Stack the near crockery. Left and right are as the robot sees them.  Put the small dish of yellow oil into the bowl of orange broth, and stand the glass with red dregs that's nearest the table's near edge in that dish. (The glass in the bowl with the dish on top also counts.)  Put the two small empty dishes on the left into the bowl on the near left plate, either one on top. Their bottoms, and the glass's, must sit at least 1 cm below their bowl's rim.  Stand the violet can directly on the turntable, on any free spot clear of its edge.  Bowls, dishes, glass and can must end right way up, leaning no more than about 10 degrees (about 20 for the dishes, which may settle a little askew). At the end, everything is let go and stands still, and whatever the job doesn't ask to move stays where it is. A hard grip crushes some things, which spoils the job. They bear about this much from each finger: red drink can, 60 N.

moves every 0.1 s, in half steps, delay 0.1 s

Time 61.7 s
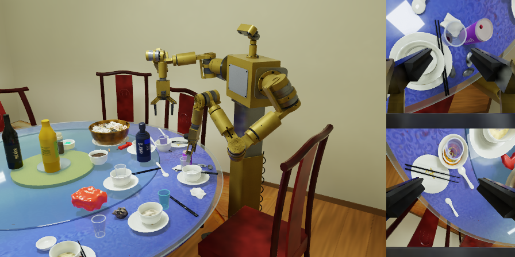C520 R456668764500600500400500491090e450601824 L499692667489591540536466587068e549647597

L493498538505544517500e493498508
L493496538506544519500e495498509
L492496533506542519500e495500509
L492496533504540518500e495498509
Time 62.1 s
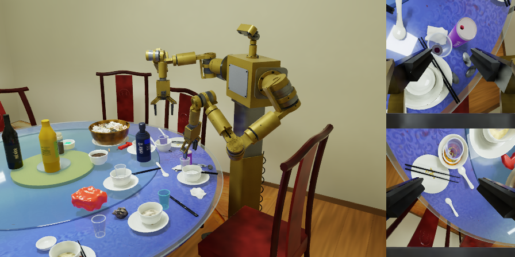C520 R456668764500600500400500491090e450601824 L497691675492588546567471568068e548647598

L492496533504540518500e493498508
L493496531506538519500e495500509
L494496530506534519500e498500506
L494496528504532518500e496500505
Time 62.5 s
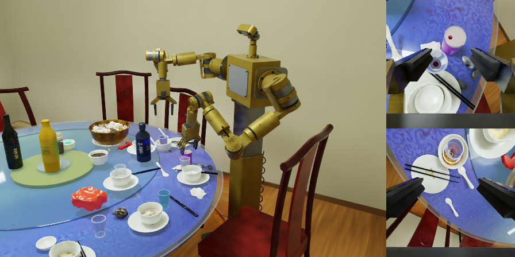C520 R456668764500600500400500491090e450601824 L495690682493585552588480543068e547646600

L493496525504530518500e495498507
L494496523505528517500e495500507
L495498520503524514500e495500507
L496498518504520512500e496500505
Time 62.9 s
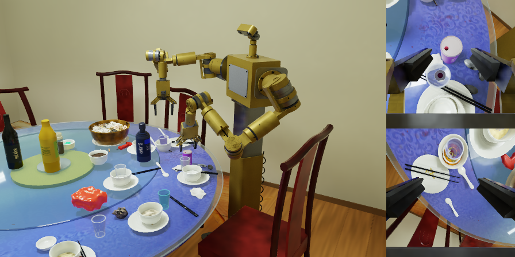C520 R456668764500600500400500491090e450601824 L494690687494583556597492522068e546646601

L496496516503516510500e497498503
L496498511501514509500e497498503
L497498508502510507500e499500504
L499498504e500502500
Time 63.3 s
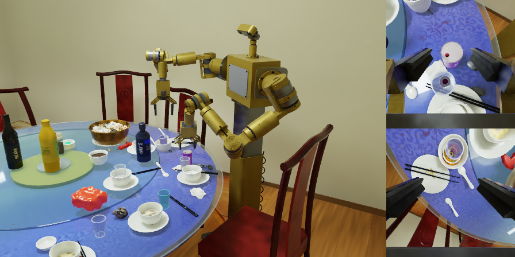C520 R456668764500600500400500491090e450601824 L494689690495582558599498511068e546646602

Le500500500
hold
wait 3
L500508506
L500516511499502502500
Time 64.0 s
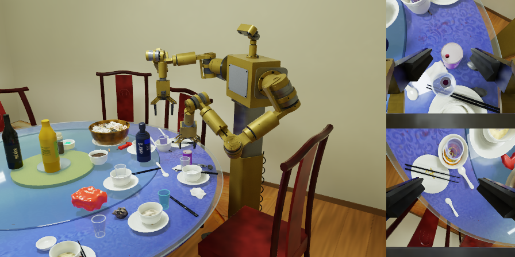C520 R456668764500600500400500491090e450601824 L493689691495581558600499509068e546646602

L502520511
L502522511
L501522509
L502524507
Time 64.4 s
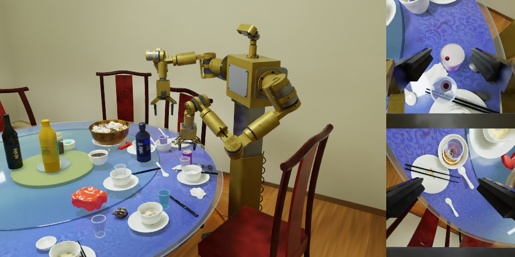C520 R456668764500600500400500491090e450601824 L493693693495581558600500508068e547648604

L502524507
L502524507
L501522504
L501522504
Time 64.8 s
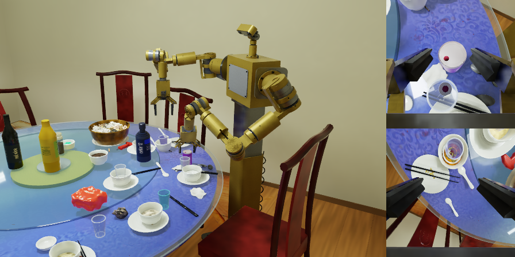C520 R456668764500600500400500491090e450601824 L493698694495581558600500508068e548650604

L501518503
L501514503
L501508503500500500492
L502504501500500500492
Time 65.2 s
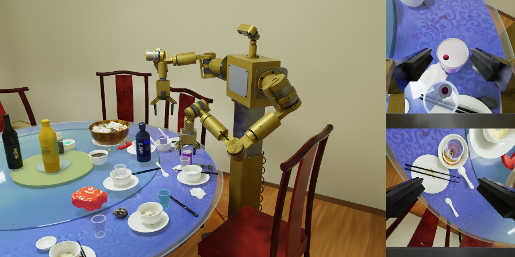C520 R456668764500600500400500491090e450601824 L493701695495581558600500508067e549651605

L500502500500500500484
L500500500500500500484
L501500498500500500484
L500500500500500500484
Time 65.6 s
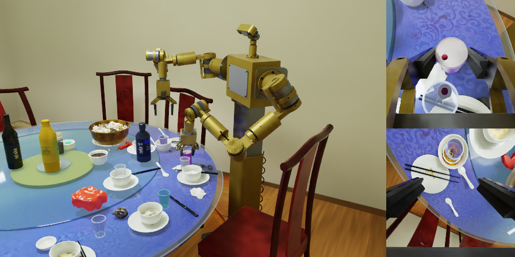C520 R456668764500600500400500491090e450601824 L493701695495581558600500508051e549651605

L500500500500500500484
L500500500500500500484
L500500500500500500492
L500500500500500500492
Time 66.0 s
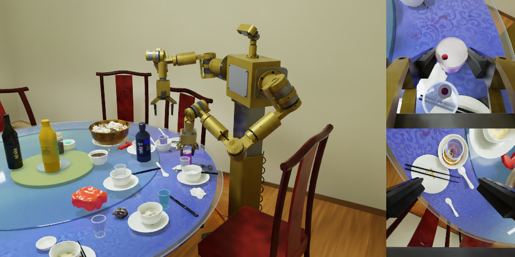C520 R456668764500600500400500491090e450601824 L493701695495581558600500508050e549651605

L500490500500500500492
L500478500
L500464500
L498454499
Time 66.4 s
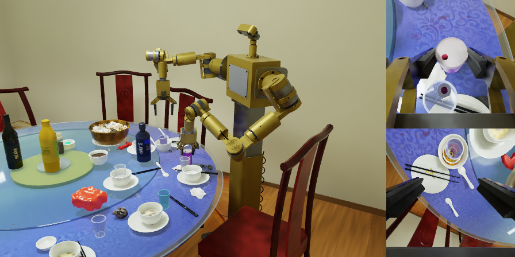C520 R456668764500600500400500491090e450601824 L494699695495581558600500508050e548650605

L492448504
L489446507
L488448510
L485452512
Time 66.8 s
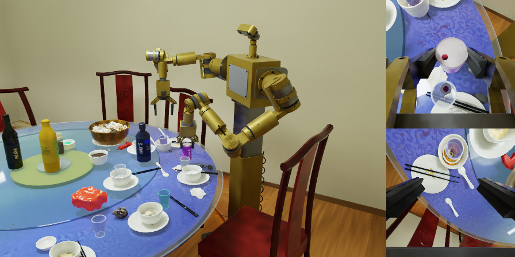C520 R456668764500600500400500491090e450601824 L493689695495581558600500508050e544646606

L488472509
L494490504
hold
hold
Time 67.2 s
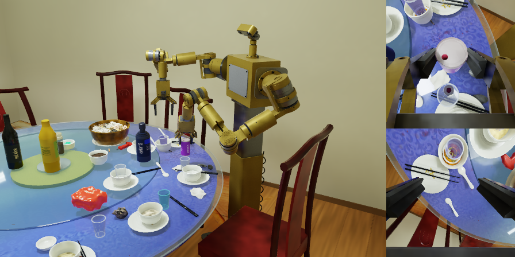C520 R456668764500600500400500491090e450601824 L491684697495581558600501508050e541642607

hold
L484502498501494498490e497496501
L437504492499476496490e490486505
L380506478499456496490e482474508
L336508460499442497490e474466512
L315510436499434497490e471458515
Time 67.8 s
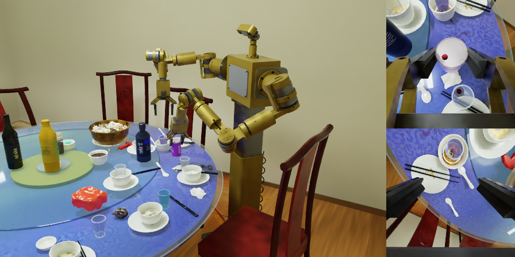C520 R456668764500600500400500491090e450601824 L473685694484581556595497532050e538639608

L313504416497434501490e471454515
L332496406497440503490e476456515
L369490415498452506490e481464512
L422490445498472506490e489480507
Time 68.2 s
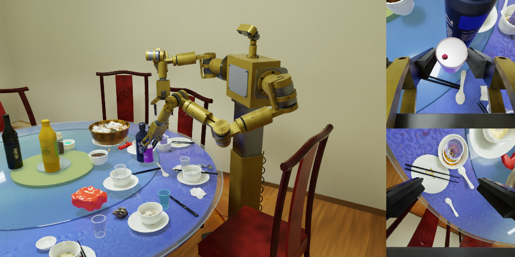C520 R456668764500600500400500491090e450601824 L437686676460581542571498571050e534631611

L472496477499490502490e495492502
L495500496
hold
hold
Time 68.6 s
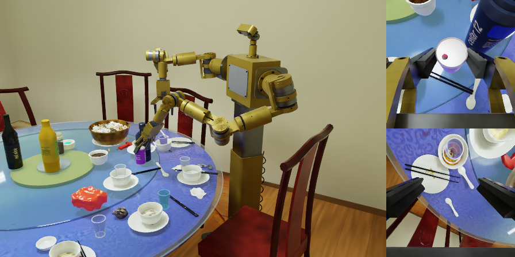C520 R456668764500600500400500491090e450601824 L430685671455581538565500576050e532629611

hold
L498510499
L498520499
L499526502
L501528503
L502526501
